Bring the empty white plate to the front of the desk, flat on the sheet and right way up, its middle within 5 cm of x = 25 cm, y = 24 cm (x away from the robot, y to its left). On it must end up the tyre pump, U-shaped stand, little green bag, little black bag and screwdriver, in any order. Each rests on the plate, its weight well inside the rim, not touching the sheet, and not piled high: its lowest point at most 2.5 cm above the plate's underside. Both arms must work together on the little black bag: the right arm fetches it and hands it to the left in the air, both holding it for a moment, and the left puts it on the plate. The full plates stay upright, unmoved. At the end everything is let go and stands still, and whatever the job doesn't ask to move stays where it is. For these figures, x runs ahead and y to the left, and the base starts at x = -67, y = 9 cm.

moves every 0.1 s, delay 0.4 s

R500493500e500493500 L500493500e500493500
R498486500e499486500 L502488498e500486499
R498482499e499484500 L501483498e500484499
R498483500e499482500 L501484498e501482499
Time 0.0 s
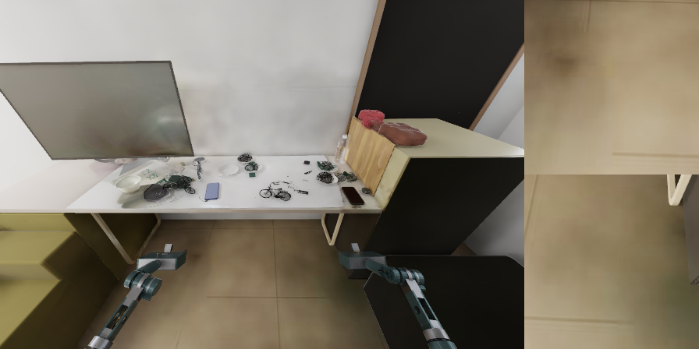C534 R599700378496569572600501505080e610653240 L399697374498566575600500503080e397653233 E500534

R498482500e500480500 L502483498e501480499
R498482500e500481500 L502484498e500481499
R498482499e499482500 L501484498e500482499
R498482499e499482500 L501484498e500482499
R498483500e499482500 L502484498e500482499
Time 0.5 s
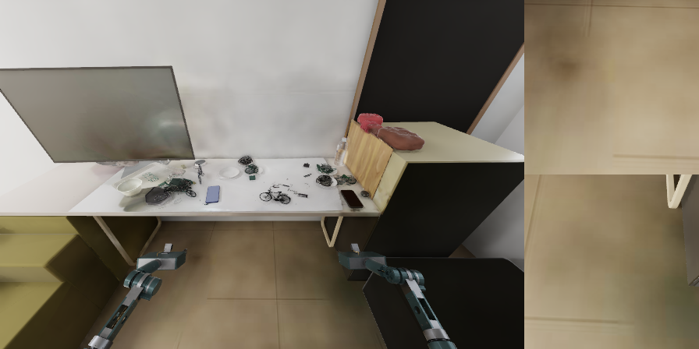C533 R598695375497569572600501503080e606648237 L397690375499566575600500501080e393648234 E500534

R498483500e500482500 L502483498e501482499
R498482499e500482500 L502484498e501482499
R498482499e499482500 L502484498e500482499
R498488500e499487500 L501489498e500487499
R498495500e499494500 L501496498e500494499
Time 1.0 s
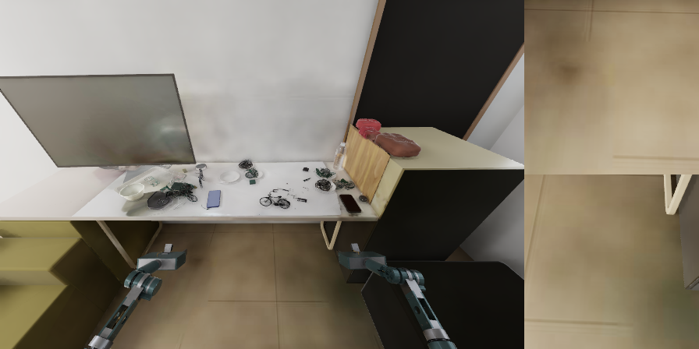C533 R595693375498569572600501502080e603646236 L395689376500566575600500500080e389646236 E500534

R498499500e499498500 L502501497e501498498
R498499499e499498500 L502501498e501498498
R498500499e500498500 L501501498e500498499
R498500500e500498500 L501501498e500498499
R498500500 L502502498
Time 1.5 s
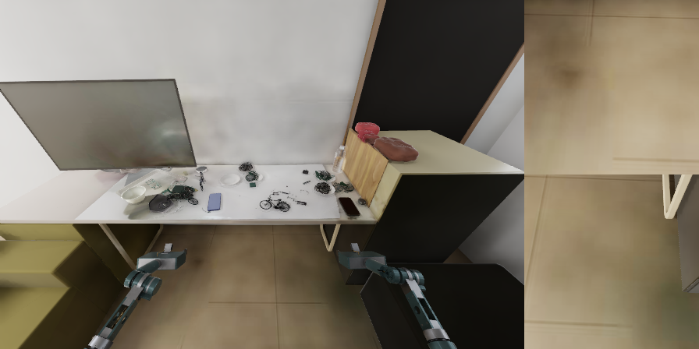C533 R597692373497569572600501503080e607645235 L397688371499566575600500502080e393645231 E500534

R498500500 L502502497
R498500499 L501501498
R498500499 L501501498
L502502498
L502502498
L502502497
L501501498
L501501498
L502501498
L502502498
L502502497
L501501498
L501501498
L501502498
L502502498
L502501498
L502501497
L502501497
L501502498
L501502498
L502501498
L502502498
L501502498
L501501498
R491492493495493497464 L519496497500507505500
R483485485491485493464 L538491497501513510500
R475475480488477490485 L555487497503519514500
R470470474484473488500 L563485496503523518500
R468466475484471487500 L566484496503524519500
R468466475483471487500 L566483497503524518500
R468466475483471487500 L567482497503524518500
R467466475484471487500 L565482497504523518500
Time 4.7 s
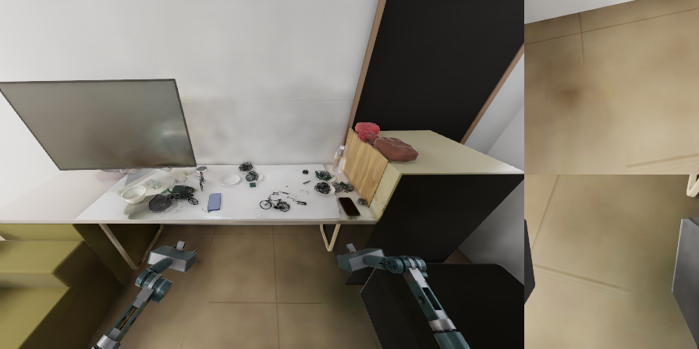C533 R589686364488582557595493529044e615643241 L413683372503564577596518480080e392646233 E500534

R467467475484471487500 L566481497504523518500
R467466476484471488500e486474558 L565482497503524519500
R473472481487477491500e485477546 L566481498503524519500
R480479487490483493500 L566480498504523518500
R489489493495491496500 L566480498504524518500
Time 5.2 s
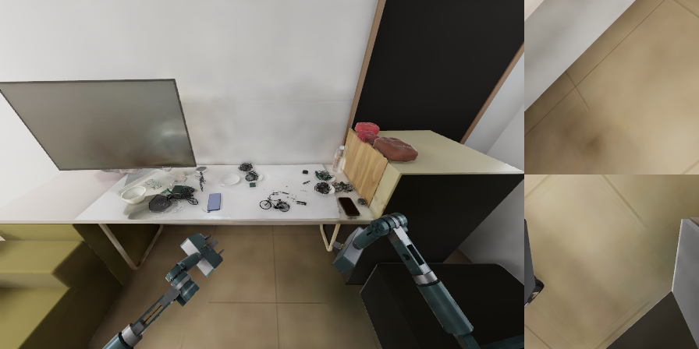C533 R572669348490597520563491577044e620636267 L448673371515562577567551446080e392645245 E500534

R495496500 L565481498503524518500
L565480498504523518500e538483535
L565479497504523518500e545482530
L556483496502519515500
L544485498502515512500
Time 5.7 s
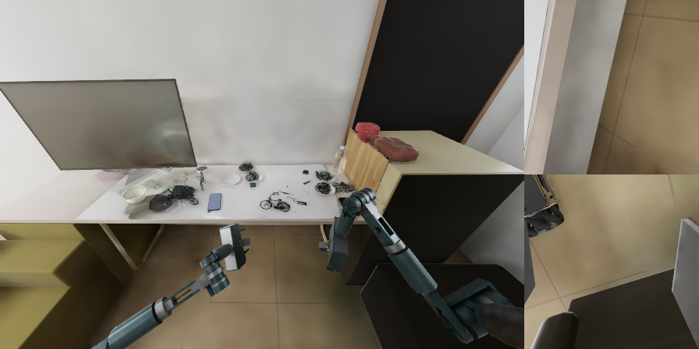C533 R561659340499600500535500594044e613627285 L481664371525565572516570431080e399639266 E500534

L523493499501508506500
L507497499e507500497
L501500497e504503493
L501502496
L501502497
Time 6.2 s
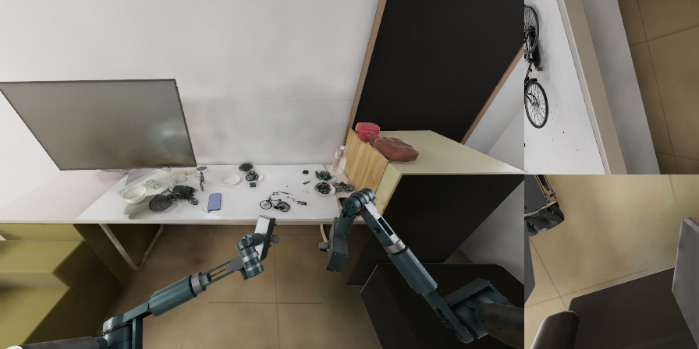C533 R561659339500600500535500594044e613627285 L509655371530569566473572437080e415630282 E500534

L501502498
L501501498
L501501497
L500501497
L500501497
L501501497
L501501498
L501502498
L501502497
L501501497
L501501497
L500501497
L501501497
L501501499
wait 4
B505499503
B510498505
B515497507
B518497507
B519496508
B519496508
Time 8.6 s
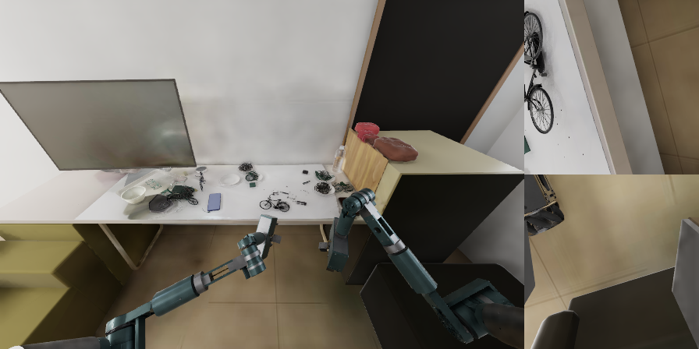C533 R561659340500600500535500594044e612627286 L509655371530569566472572437080e416630282 E500534

B519495508
B518495508
B518495508
B518496508
B518496508
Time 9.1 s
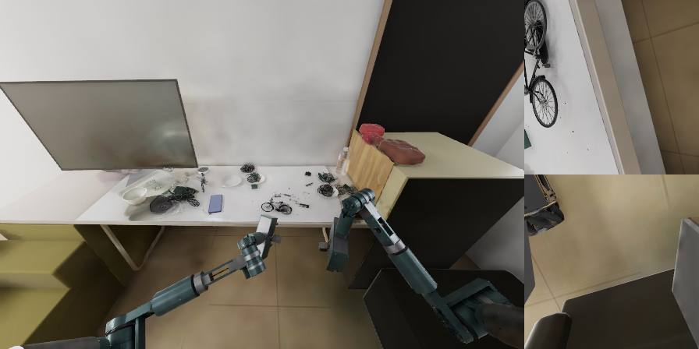C533 R560658347500600500535500594044e612626293 L508654379530569566472572437080e416629289 E500534

B519496508
B519495509
B519495509
B519495508
B519495508
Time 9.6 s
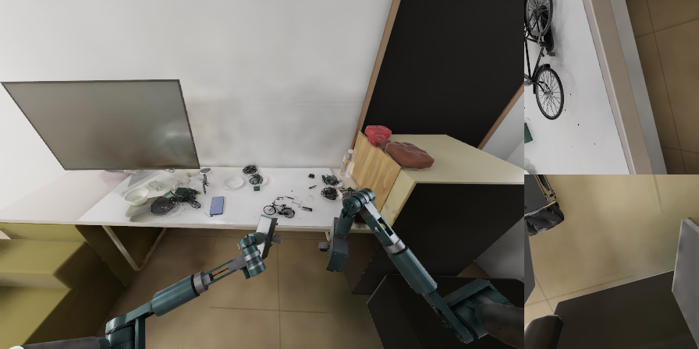C532 R567659344500600500535500594044e619627290 L515655376530569566472572437080e422629287 E500534

B518496508
B518496508
B518496508
B518495508
B519495508
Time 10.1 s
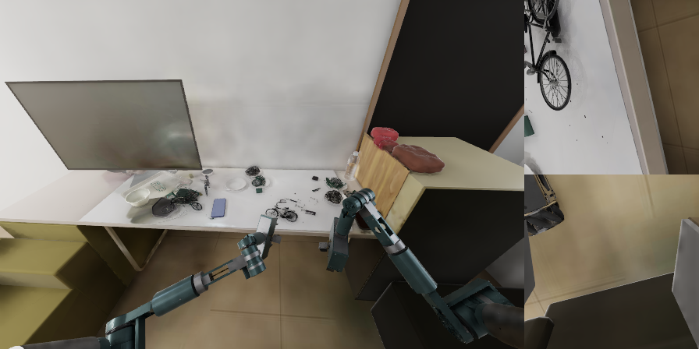C533 R560662343500600500535500594044e612630289 L508659375530569566472572437080e415633285 E500534

B519495508
B519495508
B519496508
B518496508
B518496508
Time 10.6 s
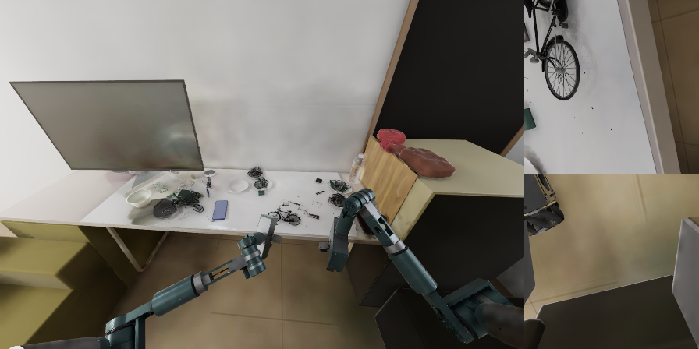C533 R561664346500600500534500594044e612632292 L508660377530569566472572437080e416634287 E500534

B518495508
B519495508
B519495508
B519495508
B519496508
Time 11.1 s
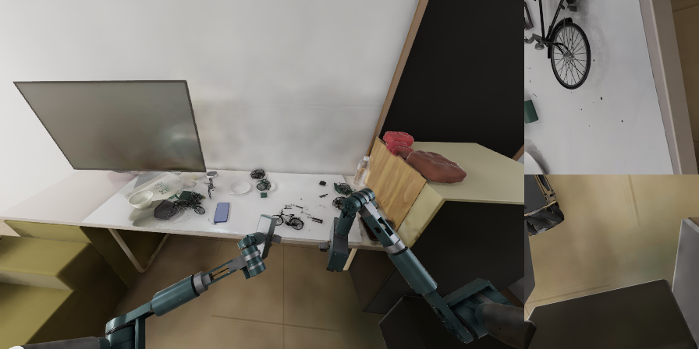C533 R567662346500600500535500594044e619630292 L515658378530569566472572437080e423632288 E500534

B518496508
B518496508
B518495508
B518495509
B519495508
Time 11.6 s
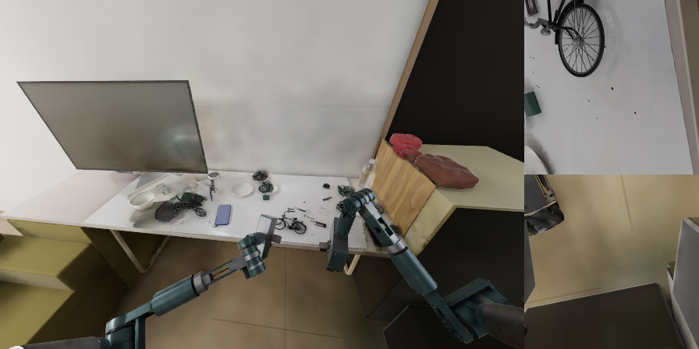C533 R565660347500600500535500594044e617628293 L513656379530569566472572437080e421631289 E500534

B519495508
B519495508
B519495508
B518496508
B518496508
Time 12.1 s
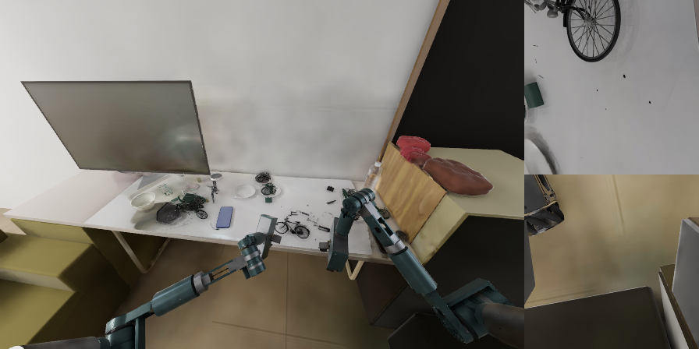C533 R563661346500600500535500594044e614629291 L510658378530569566472572437080e418632288 E500534

B518496508
B518496508
B519495508
B519495508
B519495509
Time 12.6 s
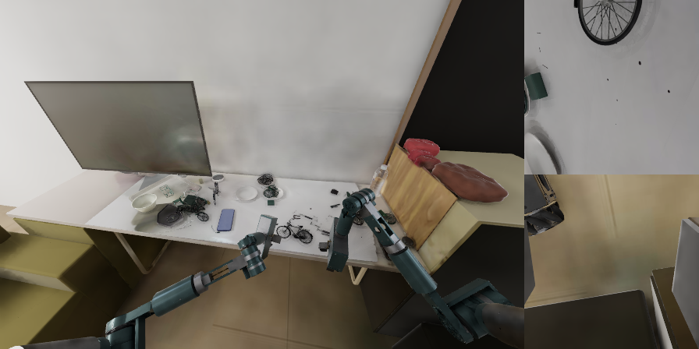C532 R564662345500600500535500594044e615630291 L512659377530569566472572437080e419633288 E500534

B519495509
B518496508
B518496508
B518496508
B518496508
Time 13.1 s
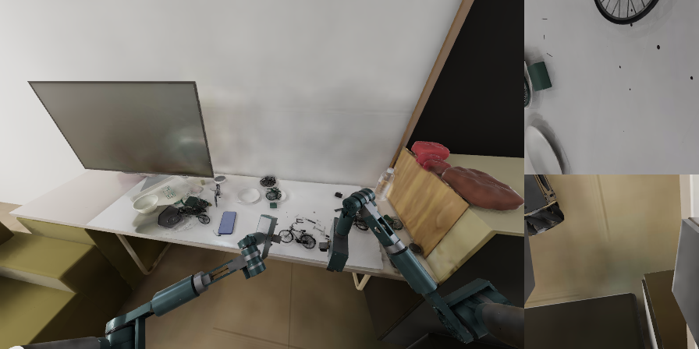C534 R561664344500600500537500593044e611632288 L509661377532569565470572438080e414635289 E500534

B519496508
B519496508
B519496508
B518496508
B518496508
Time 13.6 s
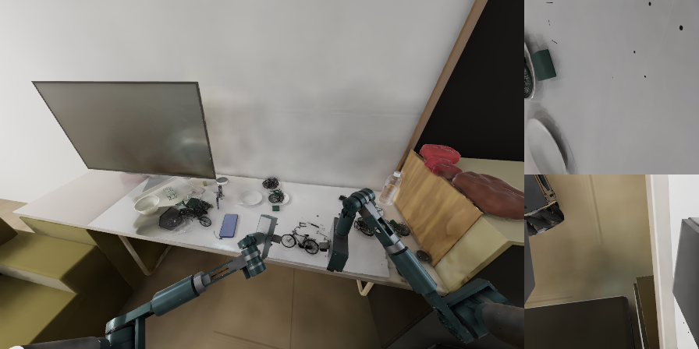C533 R564663344500600500535500594044e615631290 L512660376530569566472572437080e419634287 E500534

B518496508
B518496508
B519496508
B519496508
B519496508
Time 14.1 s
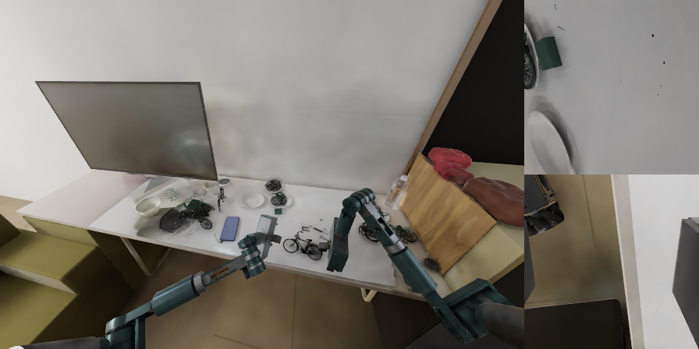C533 R565661345500600500534500594044e617629291 L513658377530569566472572437080e421632287 E500534

B519497508
B519497508
B519497508
B519497508
B519497508
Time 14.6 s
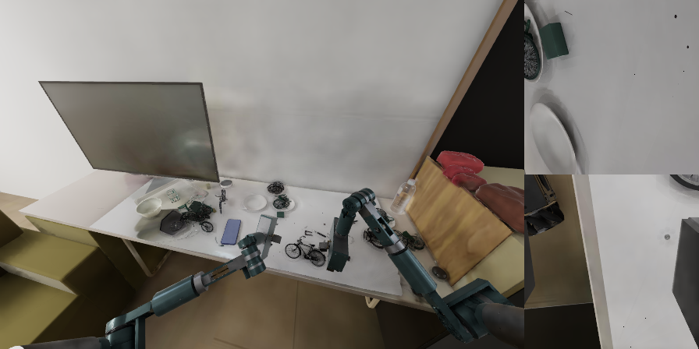C533 R562662348500600500535500594044e614630293 L510659379530569566472572437080e418633289 E500534

B519498508
B519498508
B519498508
B519498509
B519498509
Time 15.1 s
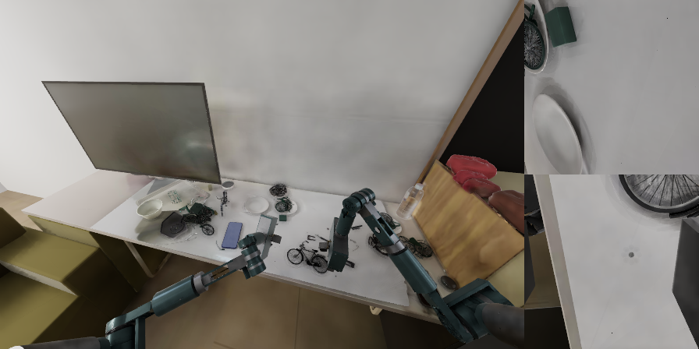C533 R562661346500600500535500594044e613629291 L510657378530569566472572437080e417632288 E500534

B519498508
B519498508
B518498508
B518498508
B518498508
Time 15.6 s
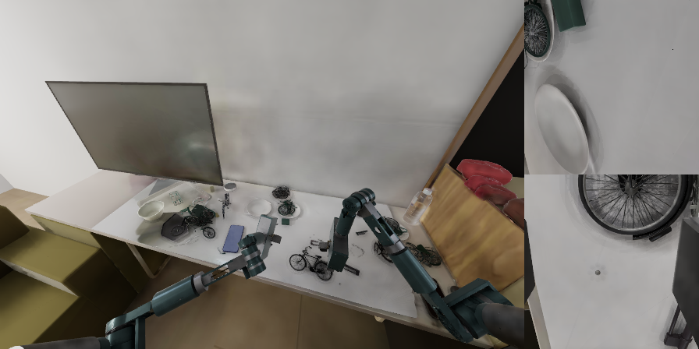C533 R561663345500600500536500593044e612631290 L509659377530569565471572437080e416634288 E500534

B519498508
B519498508
B519498508
B519498508
B519497508
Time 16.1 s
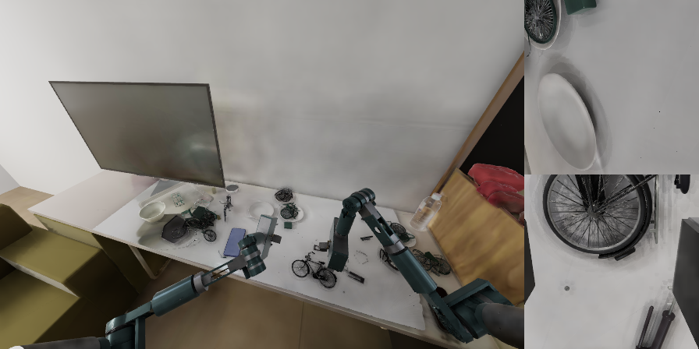C532 R558658348500600500535500594044e609626293 L505654379530569566472572437080e413629290 E500534

B519497508
B519497509
B519498508
B519498508
B519498508
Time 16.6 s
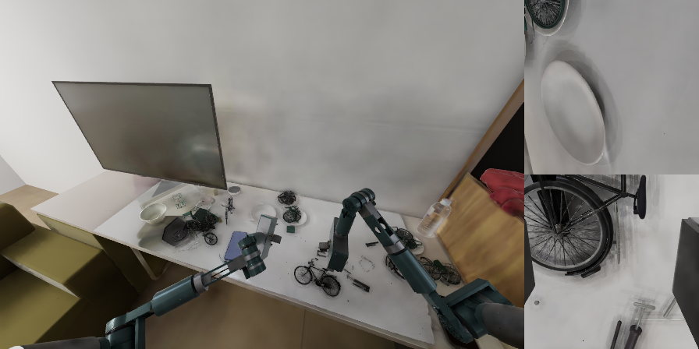C533 R561663345500600500536500593044e612631290 L509659377531569565471572437080e416633288 E500534

B519498508
B519498508
B519498508
B519498508
B519498508
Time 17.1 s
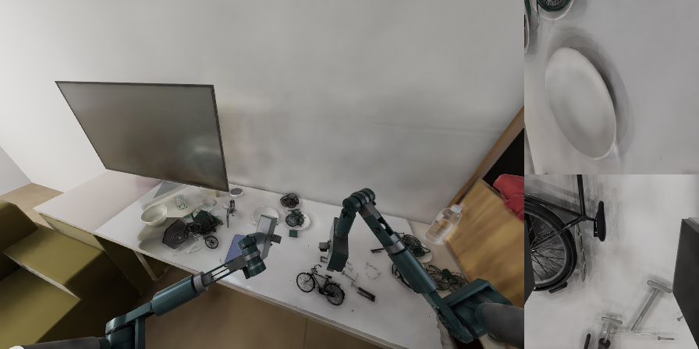C532 R563658348500600500536500593044e613626293 L511654380531569565471572437080e417629292 E500534

B519498508
B519498508
B519498508
B519497508
B519497508
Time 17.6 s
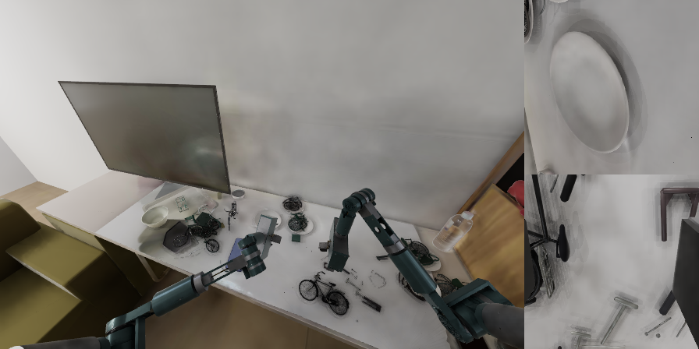C534 R562666344500600500536500593044e613634290 L510662376530569565471572437080e417636287 E500534

B514498506
B510499504
B505500502
hold
hold
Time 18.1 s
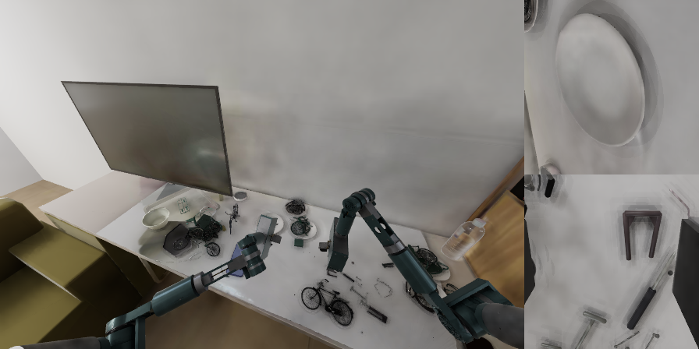C533 R565661346500600500534500594044e616629292 L512657378530569566472572437080e420632287 E500534

hold
R505512501500500500492 L495508509501500500460
R509525502500500500492 L490516517501500500460
R513536502 L483526527500500501471
R515541503 L479532534500500501490
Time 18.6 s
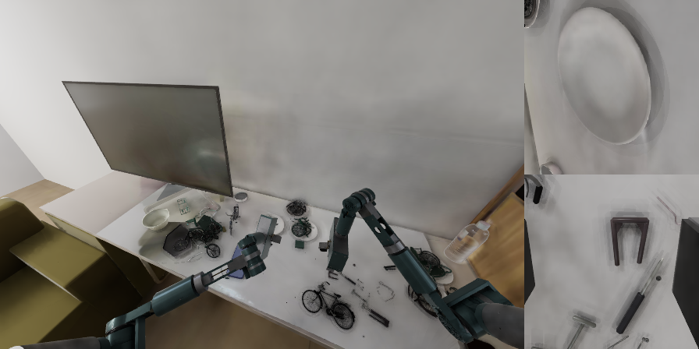C533 R564661344500600500535500594044e615629289 L511657376530569565472572437080e418632287 E500534

R512536501 L482531531e497499501
R508529500 L487528524e501500499
R504515499 L495524515
R502504499 L499522509
L501512504
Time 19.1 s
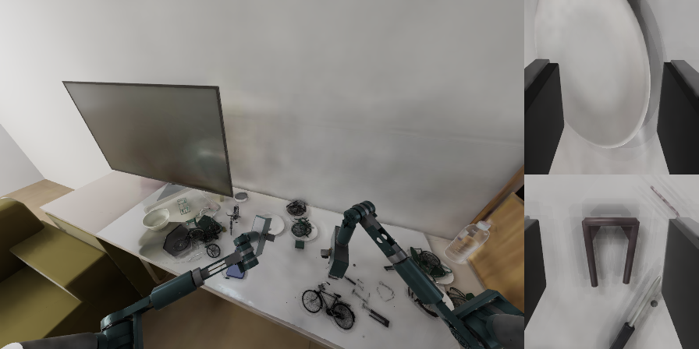C533 R568676346499600500535500594037e619632284 L505669387530569566471572437030e415631288 E500534

L500503501
hold
hold
hold
hold
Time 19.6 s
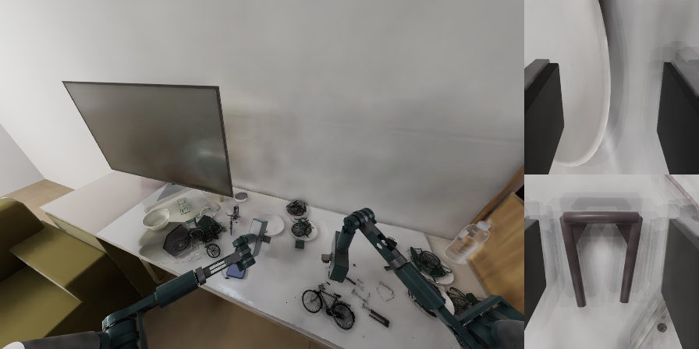C533 R570682346500600499536501593037e620633281 L502680393529570565470572437030e416631288 E500534

R499501500
R499503499
R500504499
R500504499
R500503500
R500503500
R500504500
R500504499
R500504499
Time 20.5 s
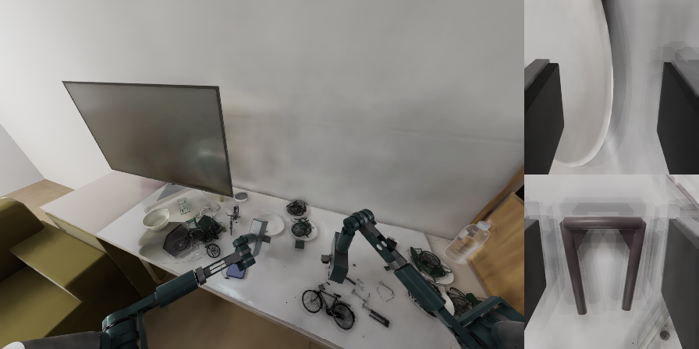C533 R570683346500600500535500594037e620633281 L502680393530570565470572437030e416630288 E500534

R500503500
R500503500
R500500500
R500500500
R500500500
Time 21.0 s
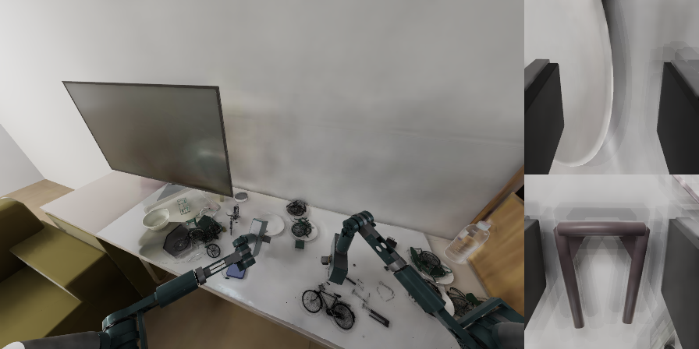C533 R570685346500600500535500594037e620634280 L502680393530570565470572437030e416630289 E500534

R500498499
R500498499
hold
L500500501
L501501503
L501501504
L500501504501501500500
L500501503
L500501503
L500501504
L500501504
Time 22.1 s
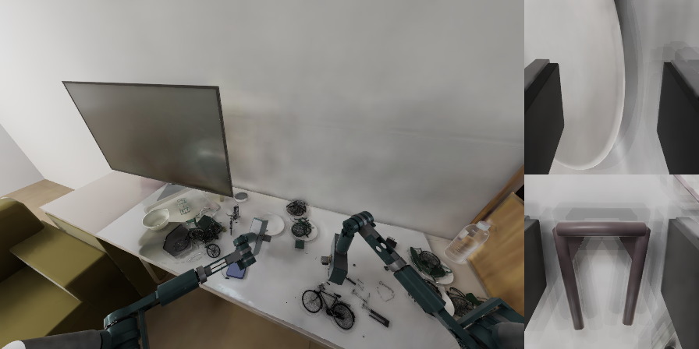C533 R570685346500600500535500594037e620634280 L503680394530569566470572438030e417630289 E500534

L501501504
L501501503
L501500503
L501500503
L502500504
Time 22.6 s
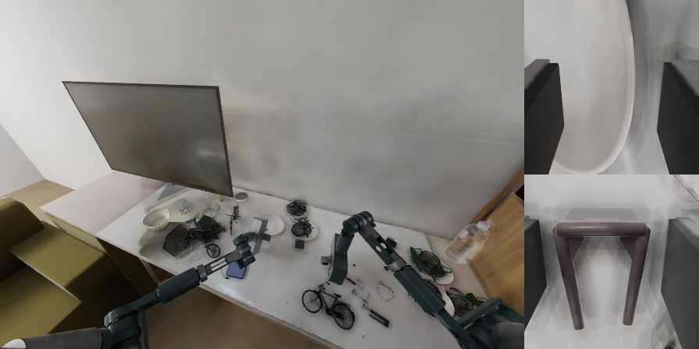C533 R570685346500600500535500594037e620634280 L503681396530569566470573438030e417629290 E500534

L502500504
L501499503
L501499503
L502500504
L502500504
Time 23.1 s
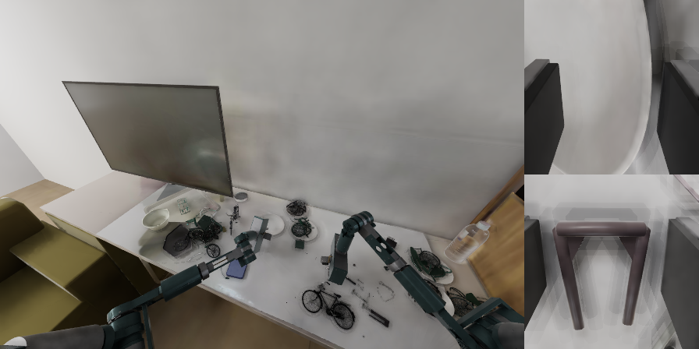C533 R570685346500600500535500594037e620634280 L504681398530569566470573438030e419628291 E500534

L502499504
L502499503
L501501502e499495506
L501503502e499495505
L500502502
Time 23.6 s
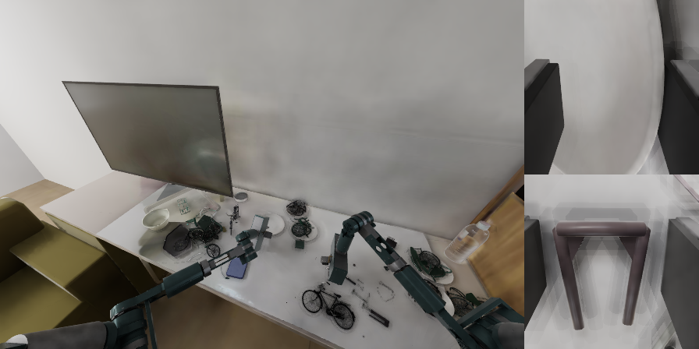C533 R570685346500600500535500594037e620634280 L504681400530569566470573438030e420627293 E500534

L500502501
L500500500
L500500500
hold
hold
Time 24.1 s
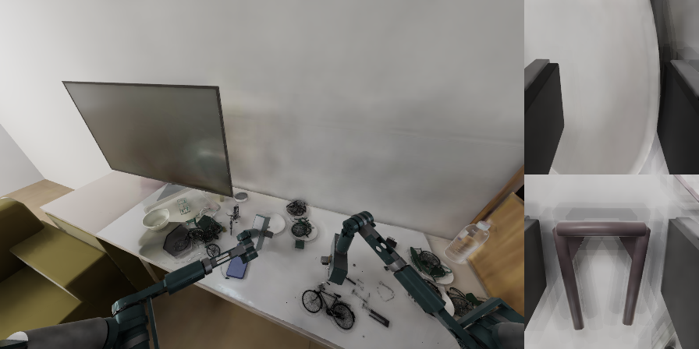C533 R570685346500600500535500594037e620634280 L506681401531569566470573438030e420625294 E500534

R500500500500500500463 L500500500500500500470
R500500500500500500463 L500500500500500500470
R500500500500500500475 L500499500500500500491
R500500500500500500475
R500500500500500500475
hold
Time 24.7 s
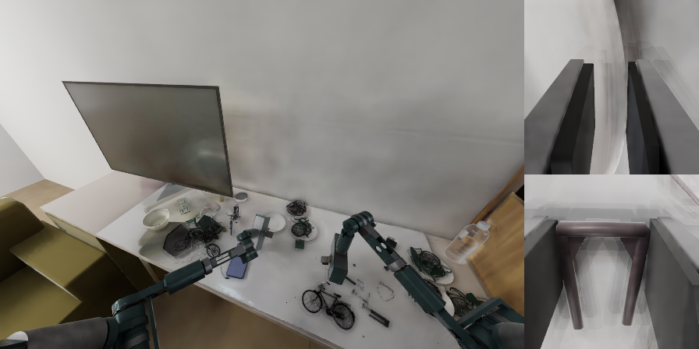C533 R570685346500600500535500594026e620634280 L506681401531568566470573439007e420625294 E500534

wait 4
R500487500 L500486499
R500474500 L500472498
R500465501 L500457491
R500461502 L499449484
R500465502 L499462465501502499500
R499469502 L498480449500504499500
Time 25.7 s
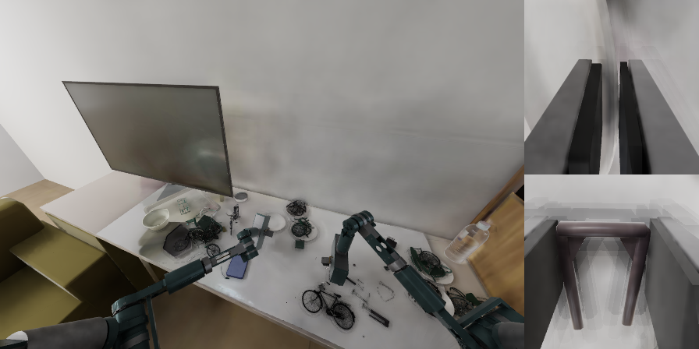C533 R570683344500600499535501594026e620633281 L506678400531569566471573438004e420625294 E500534

R499483502 L496496440499504500499
R500495502 L497499440e491528460
L498502438500503500499e497528453
L498502437499503500499
L498502438499503500499
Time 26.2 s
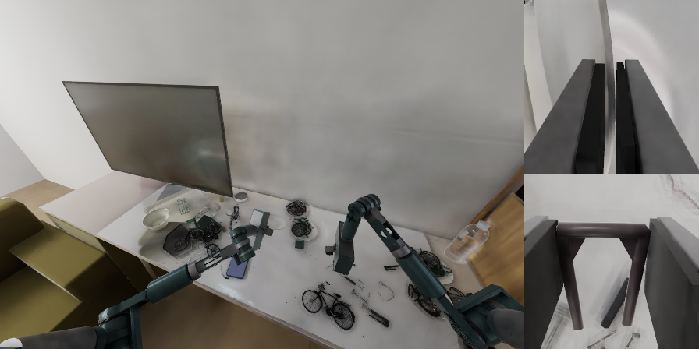C533 R570666345501600499535501594026e620630287 L505660384533569565469573439003e412630289 E500534

L497503438499503499499e497520448
L497511443499503499499e499519440
L498520446498503500499
L498523460499503500499
L498523473e498506458
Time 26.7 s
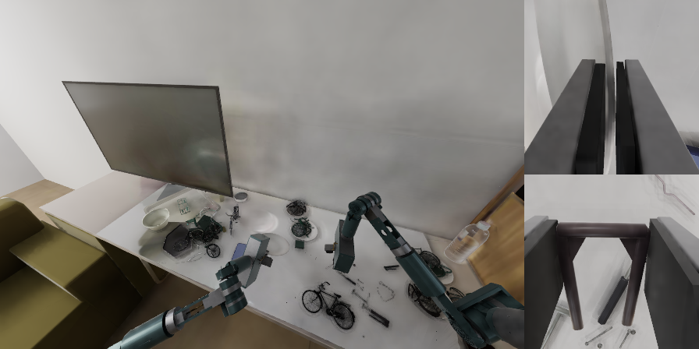C533 R570665345501600500535500594026e620629287 L503660352535569564465573441003e408642269 E500534

L498514487e506504468
L500506494
hold
hold
hold
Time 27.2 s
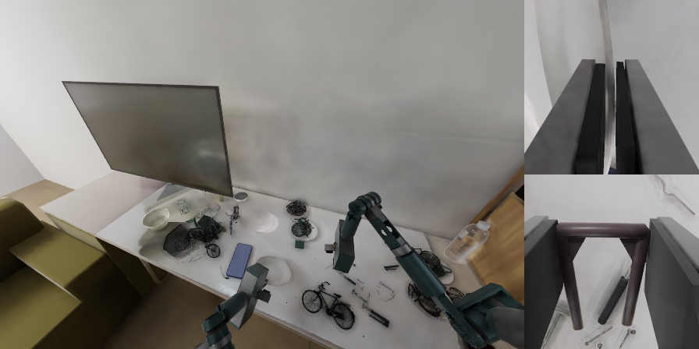C533 R570665345500600500535500594026e620629287 L502669332538569561463572442003e405648246 E500534

L500508500
L500517500
L499521499e508500478
L500521499e512500473
L500516498499500500527
L499510499500500501527
L499507499500500501513e508499487
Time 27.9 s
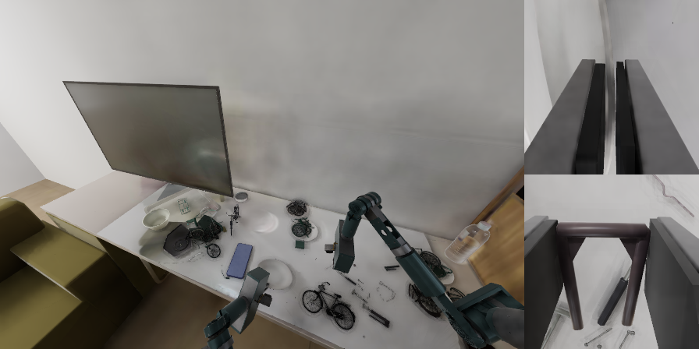C533 R570665345500600500535500594026e620629287 L503673331539568562463573442003e406648242 E500534

L500506500e510499485
L501503499
hold
hold
hold
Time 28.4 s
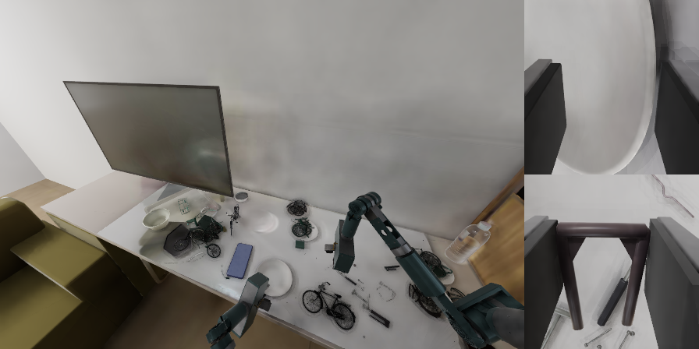C533 R570665345500600500535500594026e620629287 L502680331538569561462572442029e409649234 E500534

L495494494
L491487487
L494467493
L498451502e519498502
L495454513492501488534e511499513
L489464518483503478534
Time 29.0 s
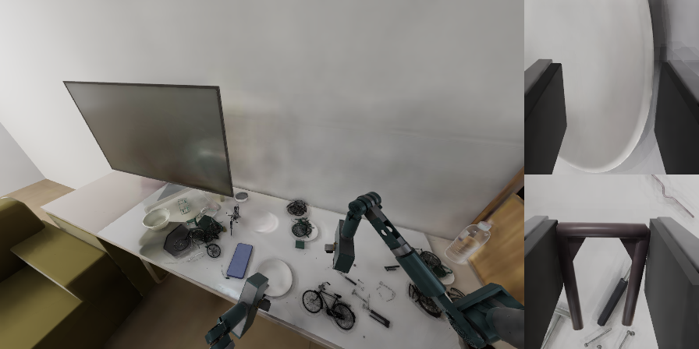C533 R570665345500600500535500594026e620629287 L501679330538569562463572442029e411648232 E500534

R482498499500510500490 L479472526479503474514
R464497498500521500490 L477478529477503472500
R444496496500529501490 L473481532477503472500e461495543
R434495496500535501490 L473481532478503471500e459492542
R428494495500537501490 L470482533477503472500
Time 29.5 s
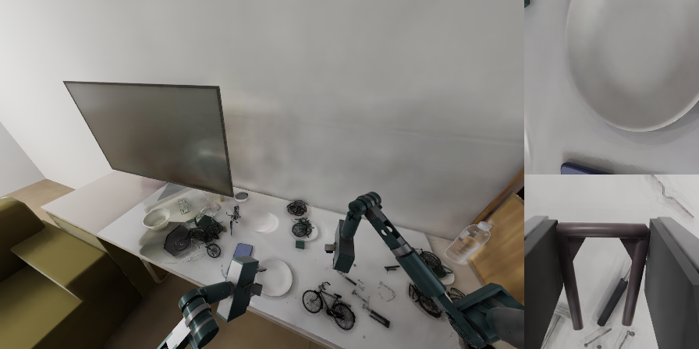C533 R569665345501600500538500592026e617629287 L498660332556569547476567430063e411648237 E500534

R429494495500537501490 L472482533476503472500
R429494494500536501490 L473481533476502472500
R430495494500536501490 L474481531476503471500
R442496495500528501490e459484500 L478484527480503476500
R456497496499521501490e476485505 L482487523484502480500
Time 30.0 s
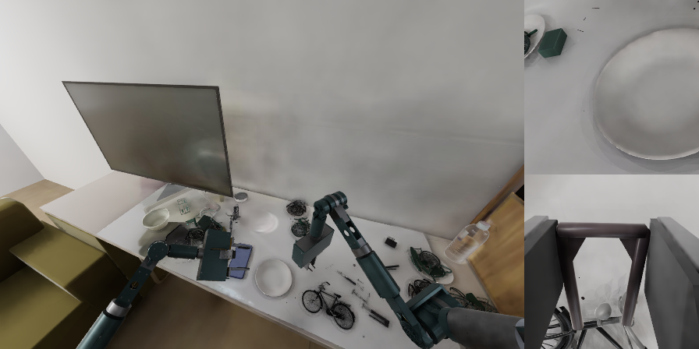C533 R540663344501600500585499553026e589631287 L486650345590541515499536407062e397645256 E500534

R480498499500511500490 L491492512492501489500
R494499499 L498498505498499498500
hold
hold
hold
